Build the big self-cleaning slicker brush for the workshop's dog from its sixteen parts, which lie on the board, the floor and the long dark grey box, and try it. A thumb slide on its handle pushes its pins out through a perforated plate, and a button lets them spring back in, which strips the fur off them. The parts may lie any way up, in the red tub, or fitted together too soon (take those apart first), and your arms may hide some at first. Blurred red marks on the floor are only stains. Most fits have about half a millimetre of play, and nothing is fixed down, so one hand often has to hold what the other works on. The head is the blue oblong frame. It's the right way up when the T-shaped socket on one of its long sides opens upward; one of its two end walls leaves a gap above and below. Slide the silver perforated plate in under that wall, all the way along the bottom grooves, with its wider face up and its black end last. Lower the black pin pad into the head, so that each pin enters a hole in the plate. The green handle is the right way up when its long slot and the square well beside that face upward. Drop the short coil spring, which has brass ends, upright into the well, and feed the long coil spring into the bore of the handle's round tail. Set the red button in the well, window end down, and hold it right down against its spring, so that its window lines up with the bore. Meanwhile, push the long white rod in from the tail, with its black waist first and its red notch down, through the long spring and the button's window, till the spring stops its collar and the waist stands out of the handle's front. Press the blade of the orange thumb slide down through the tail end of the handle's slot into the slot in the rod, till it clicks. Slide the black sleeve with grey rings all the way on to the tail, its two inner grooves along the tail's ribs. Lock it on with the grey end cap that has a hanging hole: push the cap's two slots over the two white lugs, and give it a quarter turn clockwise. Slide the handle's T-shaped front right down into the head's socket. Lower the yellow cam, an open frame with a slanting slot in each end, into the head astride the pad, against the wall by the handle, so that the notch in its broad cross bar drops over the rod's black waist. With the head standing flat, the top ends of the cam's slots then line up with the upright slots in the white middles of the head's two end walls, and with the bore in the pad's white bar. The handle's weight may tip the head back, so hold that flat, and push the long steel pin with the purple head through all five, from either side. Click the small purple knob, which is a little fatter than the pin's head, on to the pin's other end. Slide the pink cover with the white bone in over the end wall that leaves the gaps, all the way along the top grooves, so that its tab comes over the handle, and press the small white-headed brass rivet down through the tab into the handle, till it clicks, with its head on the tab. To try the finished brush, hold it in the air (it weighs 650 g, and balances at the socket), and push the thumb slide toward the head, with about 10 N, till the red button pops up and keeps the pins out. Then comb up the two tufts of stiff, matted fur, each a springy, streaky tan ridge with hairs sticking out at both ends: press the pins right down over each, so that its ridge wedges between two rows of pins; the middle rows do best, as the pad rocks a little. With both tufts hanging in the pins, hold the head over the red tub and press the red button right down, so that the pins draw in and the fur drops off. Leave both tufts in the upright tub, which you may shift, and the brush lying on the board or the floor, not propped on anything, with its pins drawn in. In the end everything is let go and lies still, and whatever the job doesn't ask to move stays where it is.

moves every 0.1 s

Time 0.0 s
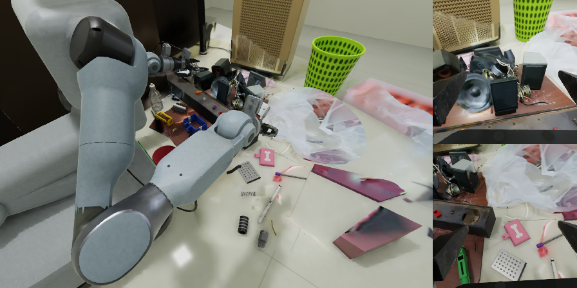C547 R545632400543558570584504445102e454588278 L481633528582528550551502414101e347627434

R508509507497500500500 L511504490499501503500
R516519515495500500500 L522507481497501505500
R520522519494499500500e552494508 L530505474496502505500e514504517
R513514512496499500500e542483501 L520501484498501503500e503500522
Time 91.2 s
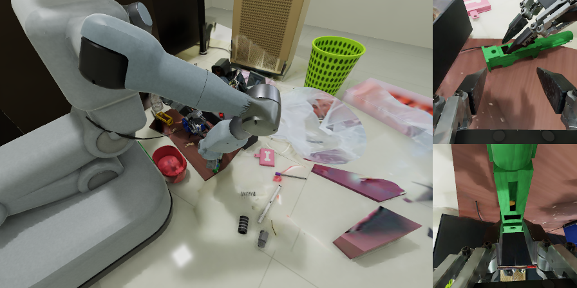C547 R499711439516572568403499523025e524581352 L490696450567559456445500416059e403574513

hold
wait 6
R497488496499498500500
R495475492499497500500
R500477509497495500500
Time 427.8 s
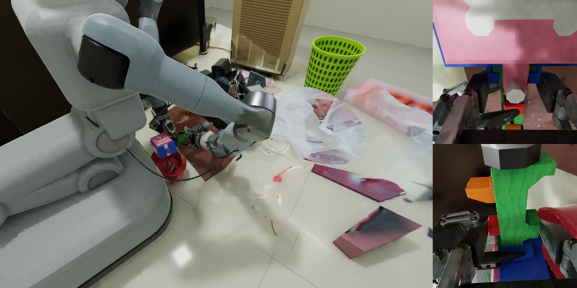C547 R450691436419533547520593470057e522586352 L444689426525594475448535578048e426549507

R498498500
hold
hold
hold
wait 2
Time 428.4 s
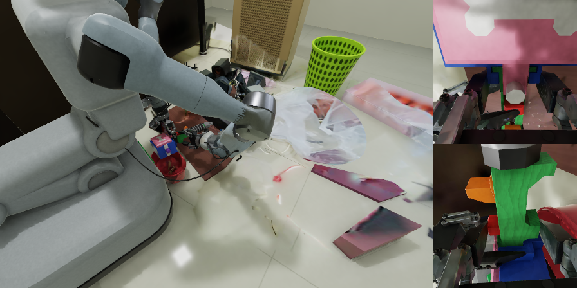C547 R450691436418533548520593470057e522586352 L444689426525594475448535578048e426549507

R499499500500500500524
R499499500500500500524
R499500500500500500520
R502501500499500499506
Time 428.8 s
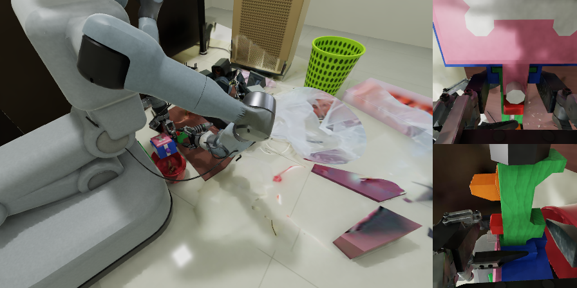C547 R449690436418532548520593470079e522586352 L444689426525594475448535578048e426549507

R502501500
R502501500
R503501499
R503501499
R503501499
R503502499
R503502499
R503501500
R503501500
R503501499
R502502499
R502502499
R502501499
R502501499
R502501499
R503501500
R515497493
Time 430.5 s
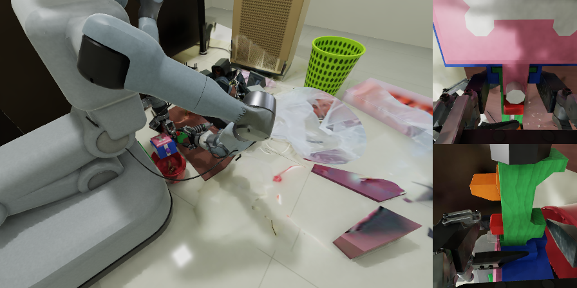C547 R449690436418532547520593470080e522586352 L444689426525594475448535578048e426549507

R527492486
R525494487
R522493486 Le490505506
R524490482e508482494 Le488506507
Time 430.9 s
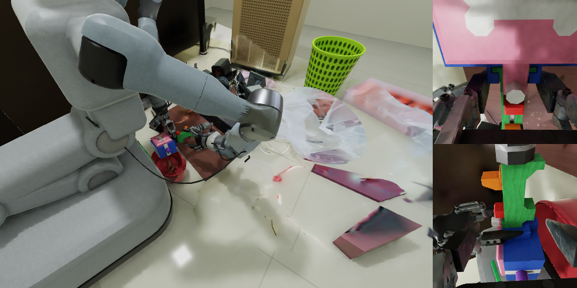C547 R457686431418532547520593470080e524582348 L444690427525594476448534578048e424550508

R527490481e508480496 L500499498
R526490479 L502497504500503500490
R525489476 L503496512502505500490
R525488475 L506495519503506500490
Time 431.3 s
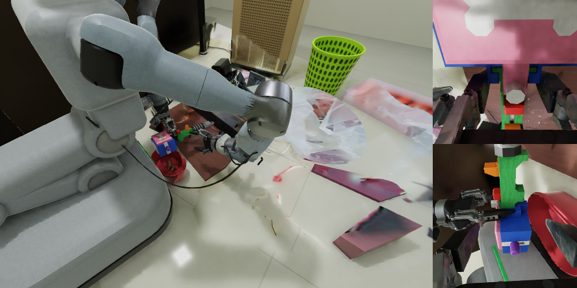C547 R469681421418533547520593470080e527573344 L444689430523594476451533581048e423547509

R516492484 L503497513502504500490
R507497494e504491507 L507499516504509500490
Re504493514 L508500519506516501490
L514502526508517500490e511483492
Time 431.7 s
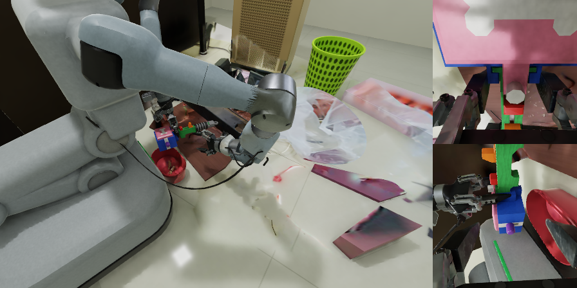C547 R472679419419533548520593470080e528569344 L445688435519595477463529588048e426541507

L514505528509517500490e508489494
L513508526508517501490
Re502496513 L514509525508517501490
Re503495516 L514513527508517501490
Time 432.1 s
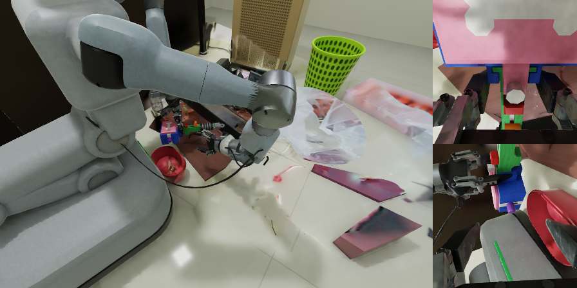C547 R472679419419533548520593470080e529568346 L449692447512598485490517598048e432537502

R500502498 L513515526508517501490e503509498
R500502498 L513518527509517500490e499515503
L513520524508516500490
Re501498510 L512521521507515501490
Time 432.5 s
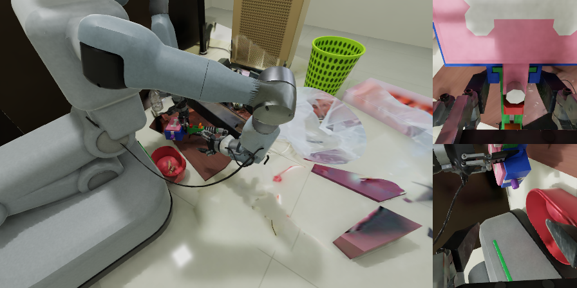C547 R472680418418533548520593470080e529568348 L453700457508599493515505599048e434541501

Re501497512 L509521520506512501490e500520500
L507519518505510501490e492522508
L505511509502504500490
L505509502501502499490
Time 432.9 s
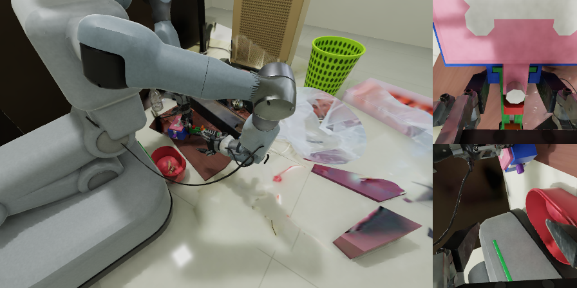C547 R471680418418533547520593470080e529567351 L455706464507600498527500596048e434548501

L503511502e491517507
Re501497511 L501512502501501500490e487519509
Re501497512 L502510503501500500490
L503508501
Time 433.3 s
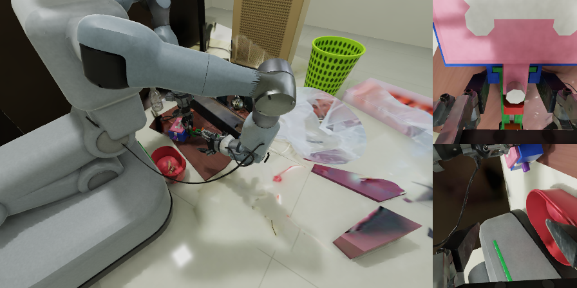C547 R472680418418533547520593470080e530566354 L455711464507600499528499596048e431553503

L503507501500501500490e492512504
L502507501500502500490e490513506
L502507501
Re500498508 L502505501
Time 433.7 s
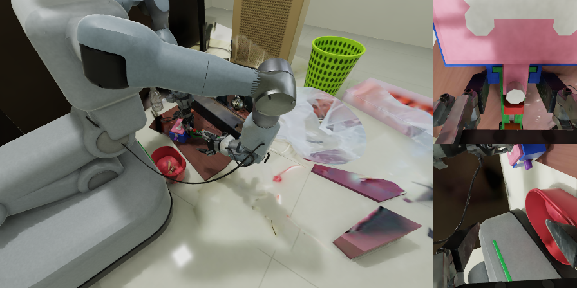C547 R472680418418533547520593470080e530566354 L455713465507600499530499595048e429557504

Re500498508 L501502501
Le496504502
Le496504502
hold
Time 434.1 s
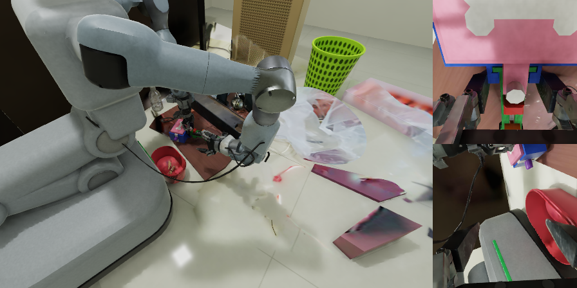C547 R472680418418533547520593470080e530565356 L455714465507600499530499595048e428558504

hold
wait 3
L501503500
L501506500501500501490
L501508500
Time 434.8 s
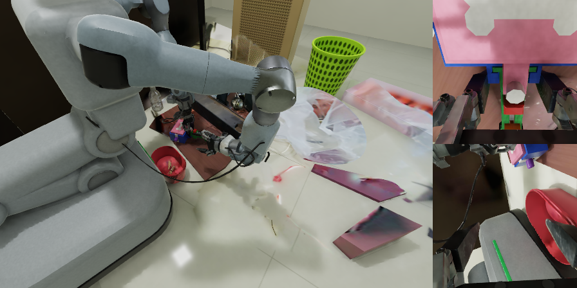C547 R472680418418533547520593470080e530565356 L455715465506600500530499595048e428559504

L501506499e494511502
L500505500e491511504
L500506499
L501504499
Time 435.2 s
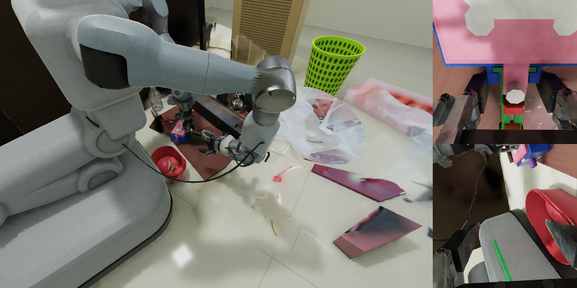C547 R472680418418533547520593470080e530565356 L455717465506600500530499595048e426562505

hold
hold
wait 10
L501502500500500500525
L501502500500500500525
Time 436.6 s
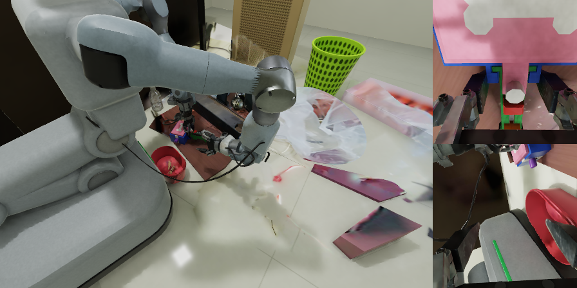C547 R472680418418533547520593470080e530565356 L455717465506600500530498595057e427562505

L500501500500500500521
L499501499500500500507
L499501499
L499501498
L499501498
L498501498
L498501498
L498501498
L498501499
L498501499
L498501499
L498501499
L498501499
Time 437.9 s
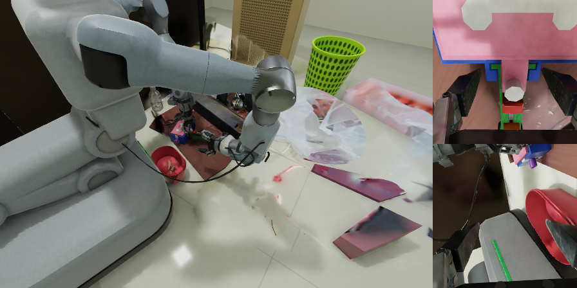C547 R472680418418533547520593470080e530565356 L456717465506600500530498595071e427562505

hold
hold
L498485500
L497470501
L500462505
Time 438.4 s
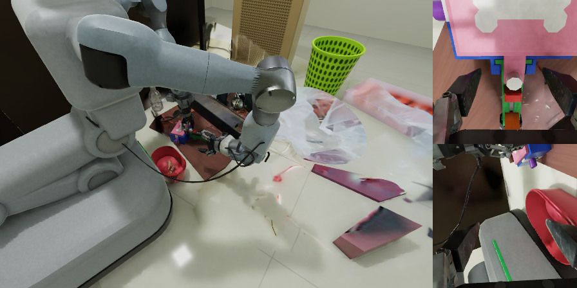C547 R472680418418533547520593470080e530565356 L454710465506600500530498595071e425557507

L501462506
L507471516
L512480526
L511488527
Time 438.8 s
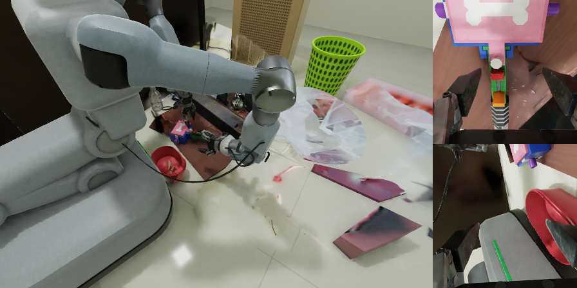C547 R472680418418533547520593470080e530565356 L456700470506600499531499595071e422547510

L510489529
L509489528
L511489529
L507493518
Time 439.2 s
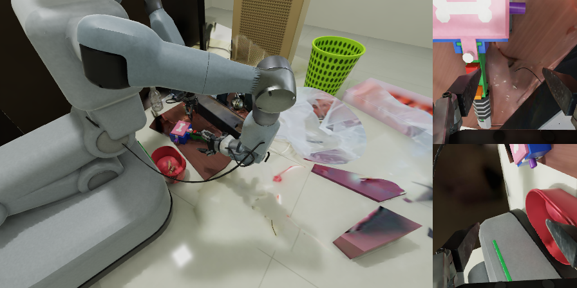C547 R472680418418533547520593470080e530565356 L460696481506600499530499595071e420542511

L505495514e504490497
L504495514e505489496
L506494516
L505495513
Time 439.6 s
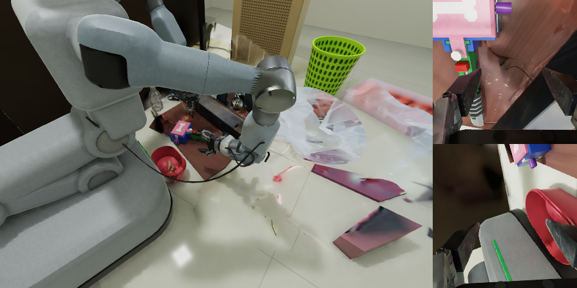C547 R472680418418533547520593470080e530565356 L462694485506600499530499595071e421539510

L504496510
L503497510
L503497510
L503496510
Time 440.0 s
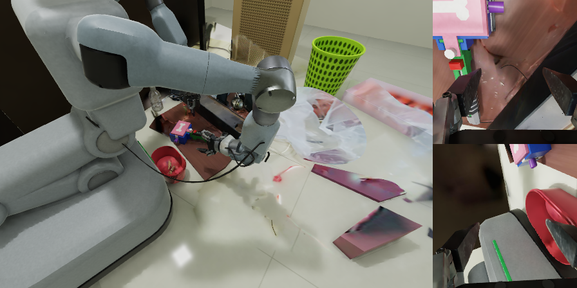C547 R472680418418533547520593470080e530565356 L463693488506600499530499595071e421538510

L503496509e504493497
L502498507e504495497
L501499504
L501499502
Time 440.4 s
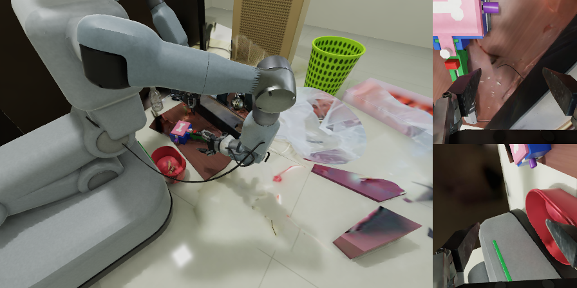C547 R472680418418533547520593470080e530565356 L463693490506600500530499595071e422537509

L501499502
hold
L501499502
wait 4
L499478500496502500500
L498455499493503500500
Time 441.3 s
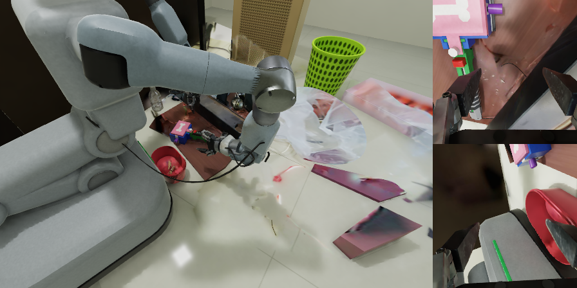C547 R472680418418533547520593470080e530565356 L462687489505600495532503595071e420533510

L500448502490503500500
L497453498487504502500
L492483502486503505500e500490498
L491510503486502506500e513515497
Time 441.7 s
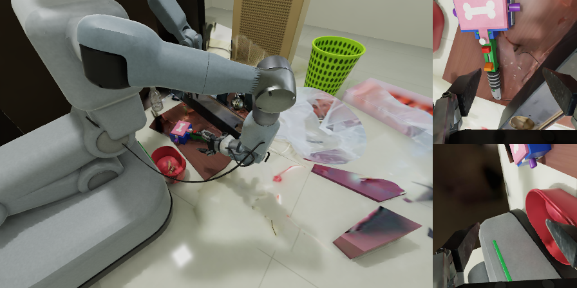C547 R472680418418533547520593470080e530565356 L461672488502597477536521591071e414522511

L488531505490501506460
L491537504493499505460
L493537500494499505460
L494537501496500505460
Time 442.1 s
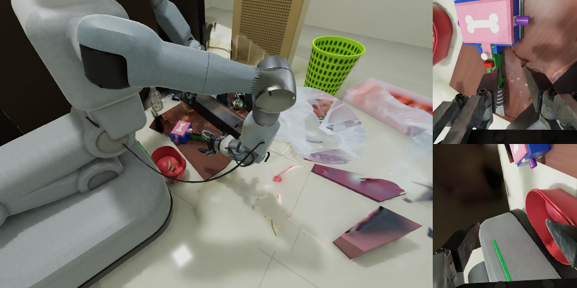C547 R472680418418533547520593470080e530565356 L456686488493593464534536587023e421538510

L495538501497500504469
L495538500496499504485
L494538500496499504500
L496538501498499503500
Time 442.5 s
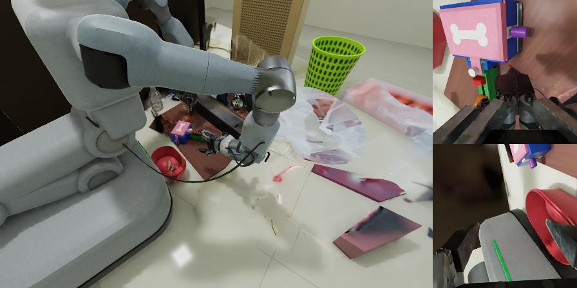C547 R472680418418533547520593470080e530565356 L454698488488590459531543585000e425552507

L497534501498499503500
L499522500
L500519501499499501500
L500518500
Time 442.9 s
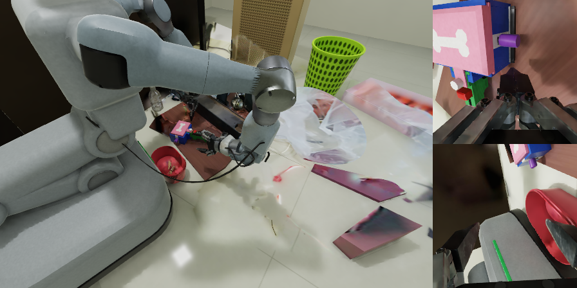C547 R472680418418533547520593470080e530565356 L453709488485589457529546584000e427565503

L499518498499500501500
L499514498
L500512500499500500500
L499510499
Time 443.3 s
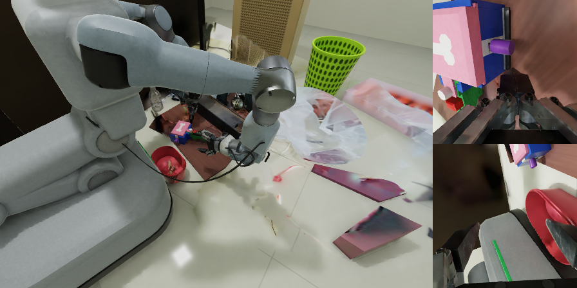C547 R472680418418533547520593470080e530565356 L452714488484588455528547583000e427572501

L500509499500500501500
L500508498
L500508499499499501500e495514498
L499508500e493514498
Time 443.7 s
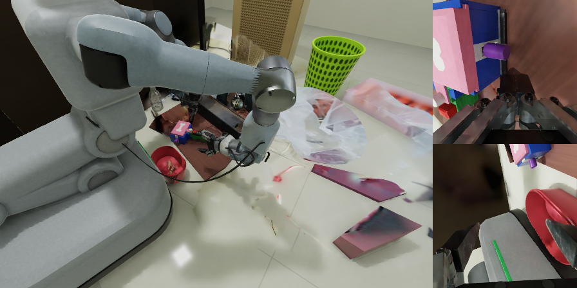C547 R472680418418533547520593470080e530565356 L452717488483587455527548583000e427577499

L502505499
L501501498
L501500498
hold
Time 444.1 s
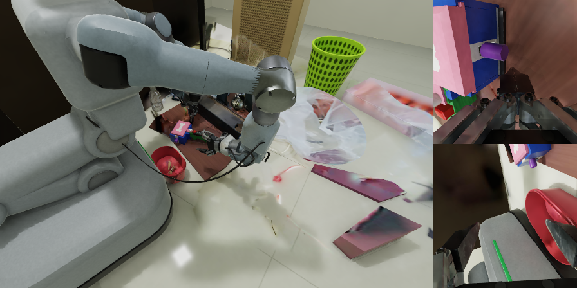C547 R472680418418533547520593470080e530565356 L452718488483587454527549583000e426579499

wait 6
L499504497
L498507495
L497508493
L499506494
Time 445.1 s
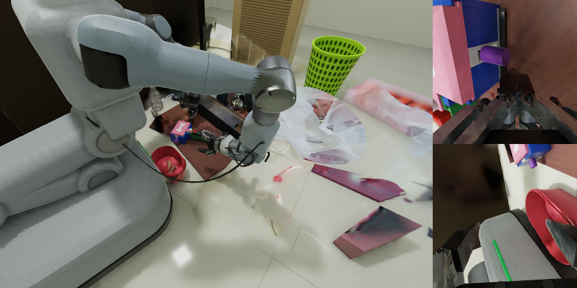C547 R472680418418533547520593470080e530565356 L451721486483587454526549583000e426580498

L500502495
L500500495
L500499495
L500499496e496502502
